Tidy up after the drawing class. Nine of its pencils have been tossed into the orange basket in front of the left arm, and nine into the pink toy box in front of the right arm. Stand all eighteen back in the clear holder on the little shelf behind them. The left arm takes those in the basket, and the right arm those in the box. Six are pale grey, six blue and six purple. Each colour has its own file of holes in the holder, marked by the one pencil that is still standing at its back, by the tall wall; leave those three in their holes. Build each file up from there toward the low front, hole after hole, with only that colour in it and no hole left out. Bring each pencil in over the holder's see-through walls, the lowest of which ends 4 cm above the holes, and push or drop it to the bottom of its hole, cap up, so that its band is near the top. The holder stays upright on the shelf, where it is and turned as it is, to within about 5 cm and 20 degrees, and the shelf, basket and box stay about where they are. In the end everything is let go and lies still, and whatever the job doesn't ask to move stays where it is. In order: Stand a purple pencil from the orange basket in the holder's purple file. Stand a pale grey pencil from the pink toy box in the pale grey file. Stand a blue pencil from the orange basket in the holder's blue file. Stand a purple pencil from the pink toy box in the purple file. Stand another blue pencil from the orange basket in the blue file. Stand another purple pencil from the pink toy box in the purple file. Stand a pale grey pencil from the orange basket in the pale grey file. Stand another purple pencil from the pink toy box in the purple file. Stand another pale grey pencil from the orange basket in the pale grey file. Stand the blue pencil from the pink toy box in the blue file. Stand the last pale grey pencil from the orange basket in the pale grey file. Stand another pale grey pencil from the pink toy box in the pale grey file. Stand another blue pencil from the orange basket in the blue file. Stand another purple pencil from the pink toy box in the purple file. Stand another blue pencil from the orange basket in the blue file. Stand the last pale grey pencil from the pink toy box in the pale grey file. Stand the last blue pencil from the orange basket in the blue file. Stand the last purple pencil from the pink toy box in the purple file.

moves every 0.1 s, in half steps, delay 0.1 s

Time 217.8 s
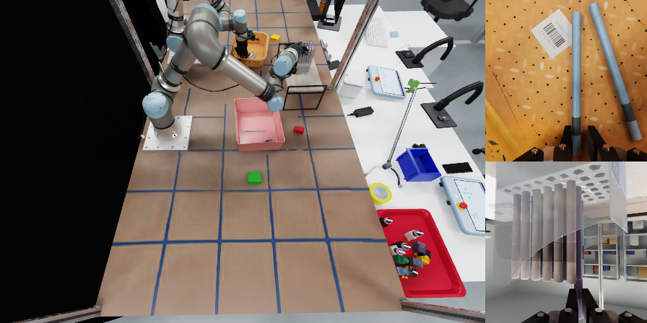C560 R582668530543520588410499544007 L503741597506600507574501432017

R500498498500500498511 L500500500500498500483
R500500498500500500511 L500500500500498500483
R500500498500500500511
R498498494500500500508 L500494500500500500493
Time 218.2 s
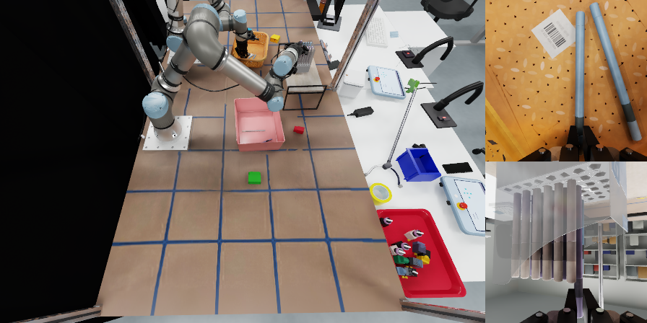C560 R582667530543520588410500544014 L503741597505600507574501433007

R496496490 L500490500500500500493
R484486466 L500462500500500500493
R471474446 L502434500
R443468409496500496500 L508390496
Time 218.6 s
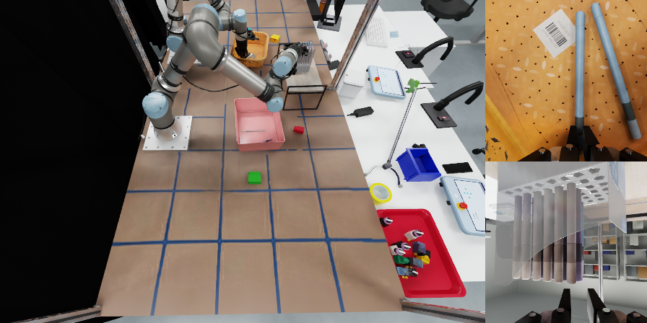C560 R581667529543520588410499544018 L503740597505600507574501433007

R418468379490500494500 L514352492498500498493
R396478355472496480500 L528322482490492492493
R380490344456492471500 L540304471482484486493
R372506344433484457500 L553300459466468476493
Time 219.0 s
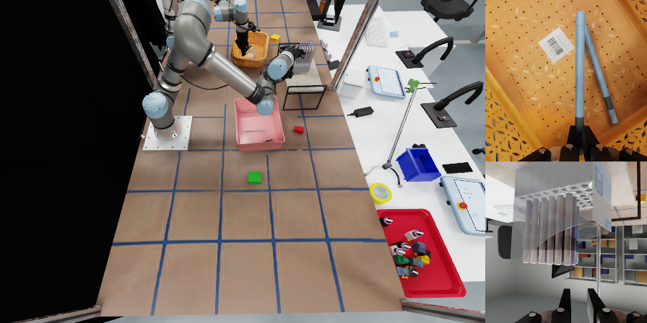C560 R573664515543523587410505544018 L504724596506600506575499434007

R370518350417478445500 L563302451454454471493
R370532358403468439500 L573310445438442467493
R368540360391460435500 L579318439426434465493
R364550360383450436500 L587326435416430467493
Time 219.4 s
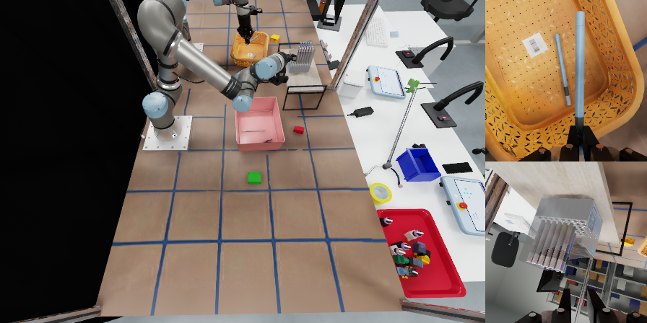C560 R560665498544539581411532533018 L512701591517598490584480449007

R360556358379440438500 L591332433410430469493
R358564358377430442500 L599338429404432475493
R358568360375424448500 L601342427400436479493
R360574364379416454500 L607346423396440485493
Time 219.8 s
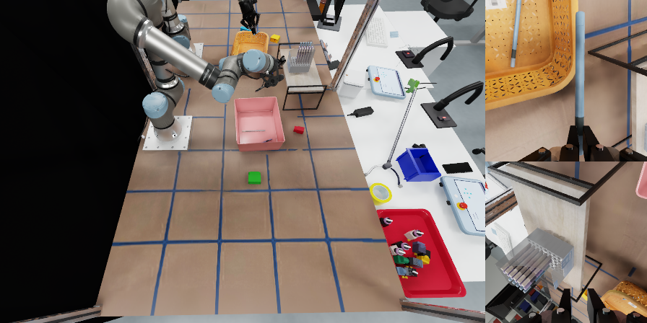C560 R546671483542562566420560494018 L522682582536586464590457488007

R364576368381412462500 L609350420392444489493
R370580374390408472500 L613358416388452496493
R376582378394406479500 L615364414386458500493
R382590384398404487500 L619372410384466504493
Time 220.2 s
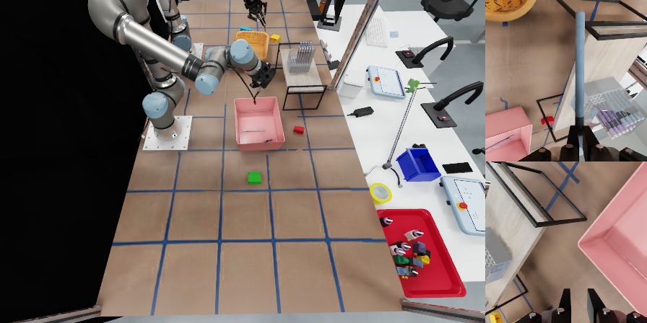C560 R529681467536583543444556439018 L536664572553562441585457530007

R384596386402402493500 L623378406384474506493
R386612390412408501500 L629388398392482507493
R386624392420412507500 L636396390400488507493
R397642401438430509500 L644412382420494507493
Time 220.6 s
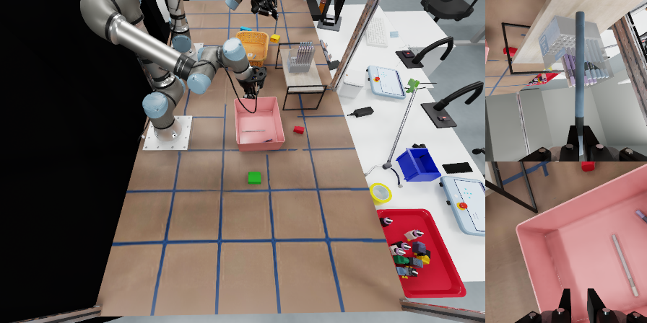C560 R515693453527595518477524406018 L552649562561531428579478557007

R405656409454448509500 L654424376438498505493
R427652431470466506500 L642446384458500505493
R445642451484480504500 L627464396476502502493
R466608470492490502500 L593480423488502500493
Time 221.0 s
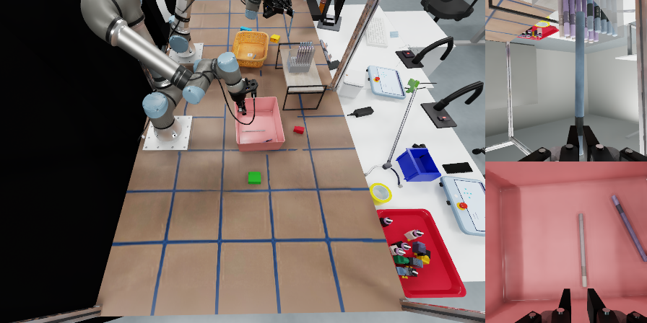C560 R504711442521598503501503400018 L570639549562512423578497563007

R480576482496496500500 L563490447
R490546490 L538496467
R494526494 L520498482
R498512498 L510498490
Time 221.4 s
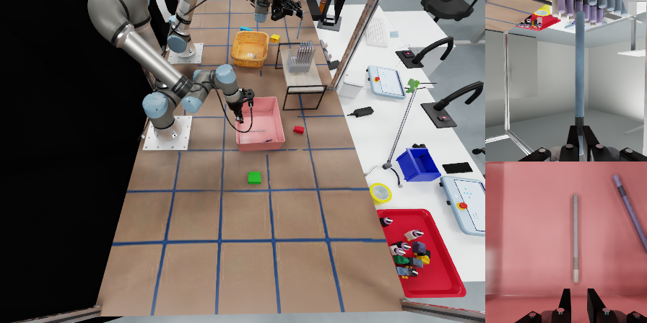C560 R501721439521598501504501400018 L579638541562509422578500562007

R498506498 L506500494
L502500496
hold
hold
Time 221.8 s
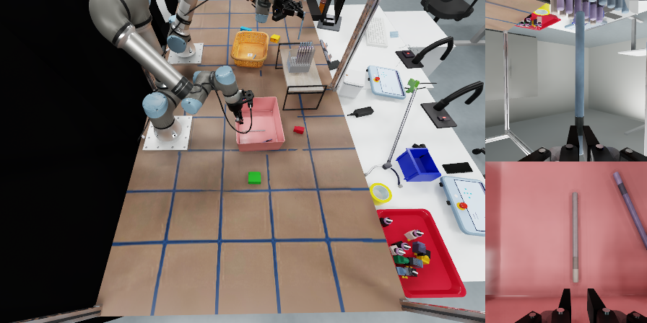C560 R501722439521598501504500400018 L580638541562509422578500562007

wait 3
R502502500 L500502502
R502504500 L500506502
R504514500 L500524502
R506526500 L500542502
R510544502 L502572502
R514560502 L504596502
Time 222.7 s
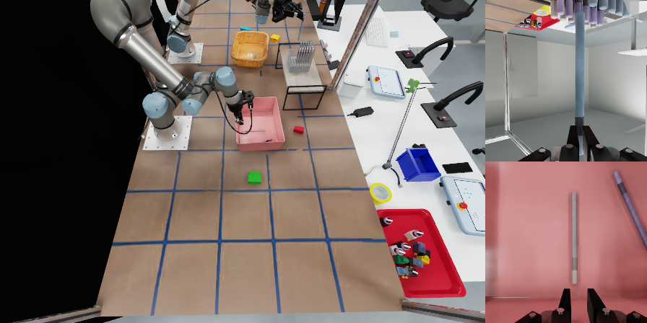C560 R501724439521598501504500400018 L580640540562509422579499562007

R516572502 L506614502
R518580502 L508624502
R516574502 L506616502
R514566502 L504604502
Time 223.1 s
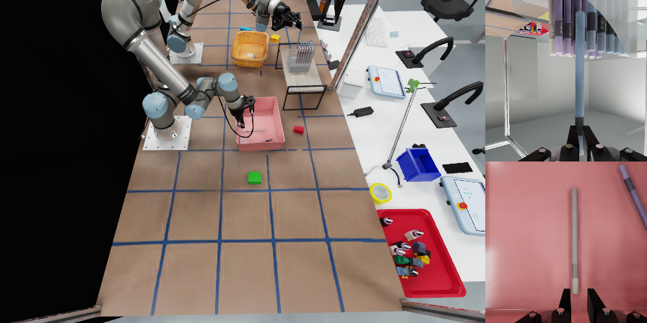C560 R503732439521598501504500400018 L580652540562509422579499562007

R510550502 L502576502
R506534502 L502554502
R504522502 L500532502
R502512502 L500518502
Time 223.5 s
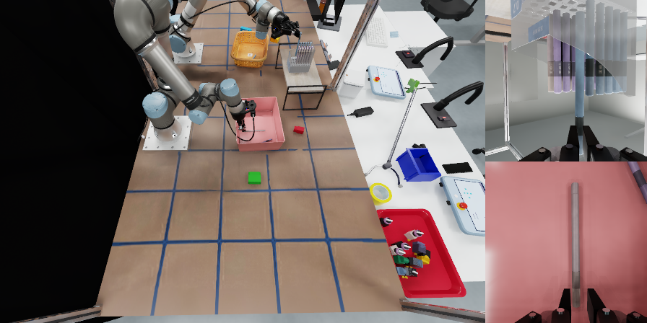C560 R505738438521598501504500400018 L581662540562509422579499562007

R500506504 L500510502
R500504504 L500506502
L500504502
hold
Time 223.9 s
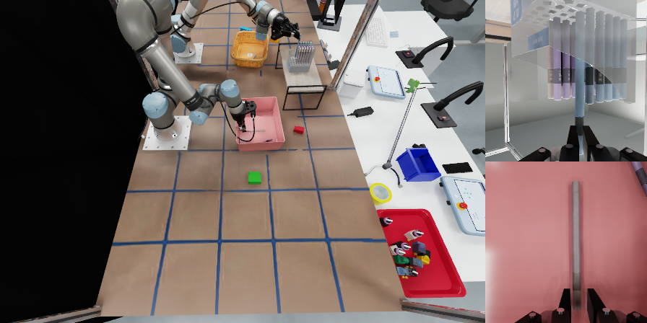C560 R505740439521598501504500400018 L581664540562509422579499562007

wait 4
L500500498
R500502500 L500502498
L500502498
R500504500 L500504498
R500506500 L500506498
R502506500 L500508498
R502506500 L500506498
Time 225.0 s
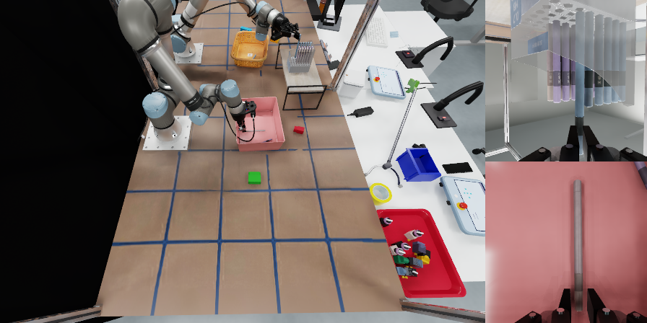C560 R505740439521598501504500400018 L581665541562509422579499562007

R502506500 L500506498
R502506500 L500506498
R502506500 L500508498
R502504500 L500508498
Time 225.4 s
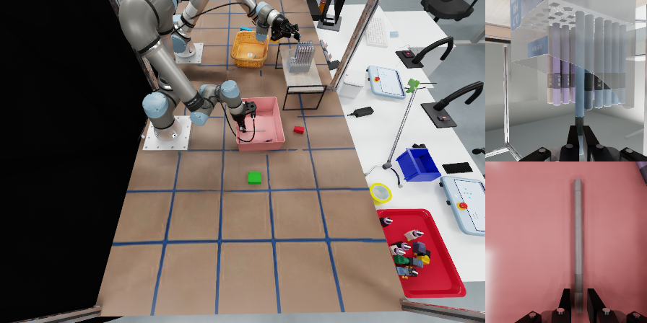C560 R505741439521598501504500400018 L581665541562509422579499562007

R502504500 L500508498
R502506500 L500508498
R502506500 L500506498
R502504500 L500506498
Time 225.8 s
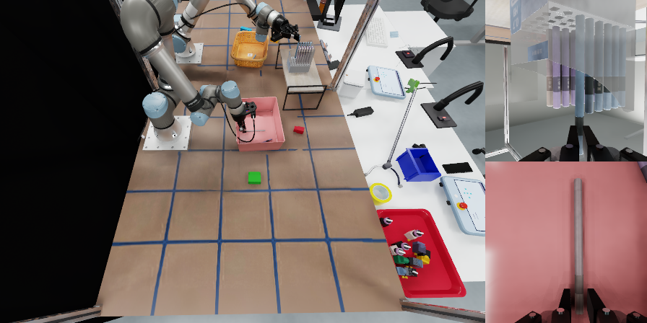C560 R505742439521598501504500400018 L581666541562509422579499562007

L500504498
hold
hold
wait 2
R500500500500500500482 L500500498500500500514
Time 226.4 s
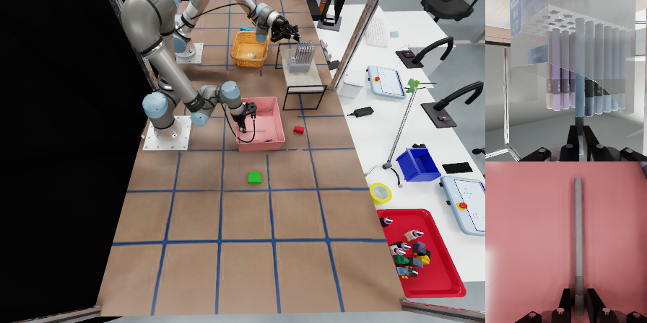C560 R505742439521598501504500400018 L581667541562509422579499562007

R500500500500500500482 L500500498500500500510
R500500500500500500482 L500500500500500500510
L500500500500500500510
R500494500500500500490 L498498504
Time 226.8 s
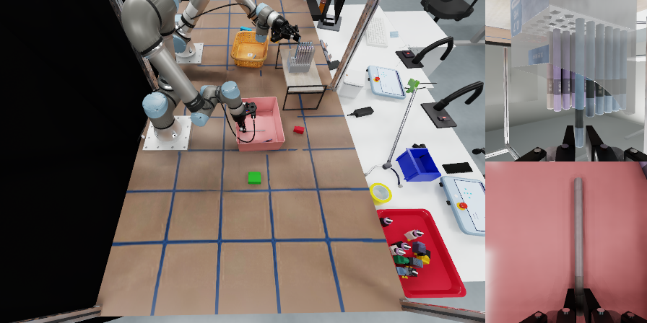C560 R505742439521598501504500400009 L581667540562509422579500562016

R500488500500500500493 L496498506
R500456500500500500493 L482496522
R500428500500500500493 L469494538
R506378508 L445492567
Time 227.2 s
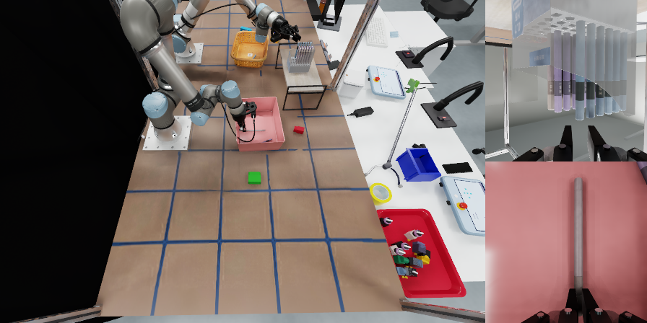C560 R505740439521598501504500400007 L580667541562509422579500562017

R512336516502502500493 L425494587
R528304534514516496493 L405504601512500500500
R541284551524530494493 L389512608524500500500
R553284571546552491493 L385524604546502501500
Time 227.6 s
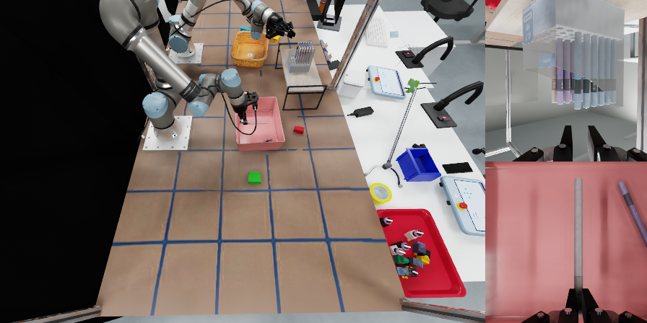C560 R507723441521598502501502400007 L572667550562510422578499562017

R561290583562570489493 L383534598566504501500
R569304593578584493493 L387544588582510503500
R575314597588594497493 L389552580594514505500
R581326605596598505493 L389558574600522509500
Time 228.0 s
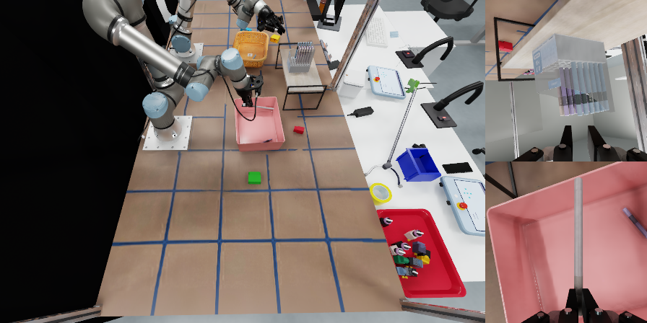C560 R515698450528594518476525406007 L560670562561529426579485559017

R586334609602598513493 L389562570602526511500
R592342613608594521493 L389566568602534515500
R596348617610590526493 L391568564602538517500
R600356621615584536493 L393570561600544521500
